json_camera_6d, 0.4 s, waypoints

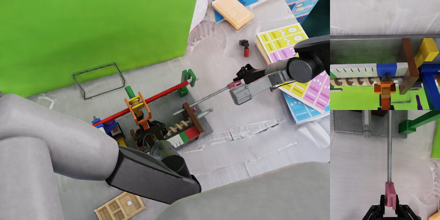R 229 -86 928, -40 6 91, -42 -90 -12, 16. L -55 44 838, -34 -38 86, -89 43 -15, 16. Camera 928, 0 -34 -94
{"right": {"position": [0.229, -0.086, 0.928], "rotation": [-0.815, 0.432, -0.387, -0.418, -0.900, -0.124], "gripper": 0.016}, "left": {"position": [-0.055, 0.044, 0.838], "rotation": [0.315, 0.815, 0.487, -0.887, 0.435, -0.154], "gripper": 0.016}}

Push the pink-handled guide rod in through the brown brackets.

{"right": {"position": [0.218, -0.079, 0.926], "rotation": [-0.815, 0.432, -0.387, -0.419, -0.900, -0.122], "gripper": 0.000}, "left": {"position": [-0.055, 0.044, 0.838], "rotation": [0.315, 0.815, 0.487, -0.887, 0.435, -0.154], "gripper": 0.000}}
